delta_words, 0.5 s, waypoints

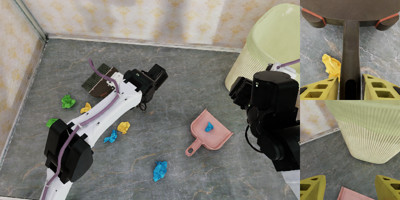R 281 477 236, 30 61 74, 89 11 -45, 52. L -92 691 307, -38 86 34, 57 -7 82, 23. Camera 757, 0 92 39, 100 0 0

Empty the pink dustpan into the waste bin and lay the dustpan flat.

R left 25 down 48 near 40 tipaway 1 cw 7 tipleft 1 open 1 L left 53 up 60 near 20 tipnear 4 cw 2 tipright 8 close 23
